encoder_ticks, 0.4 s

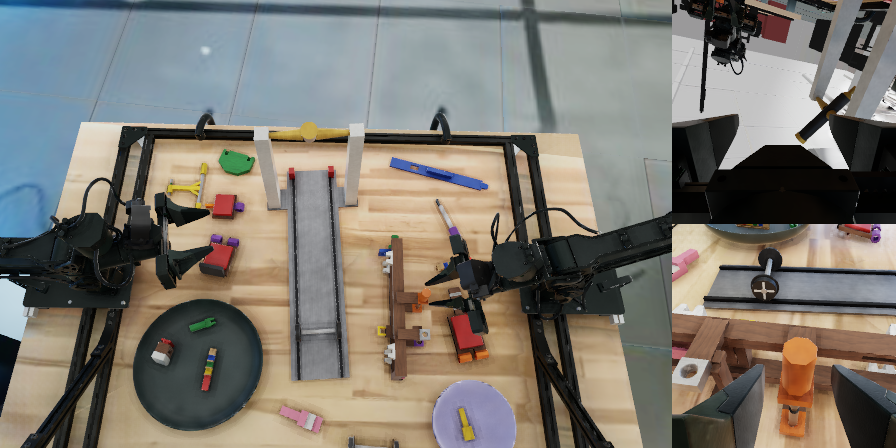R joints 10 35 7 -1 2 -1, -39 -205 104, -12 86 -50, 99 13 -1, 36. L joints 7 1 0 3 -14 -14, 43 223 197, 25 -97 1, 94 24 -25, 80. Camera -307 -1 1037, 40 -1 -92, 1 -100 2
2161,2451,2130,2039,2072,2042,36,2129,2065,2047,2080,1891,1888,80

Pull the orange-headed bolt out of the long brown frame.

2159,2510,2126,2102,2074,2042,35,2129,2065,2047,2080,1891,1888,80
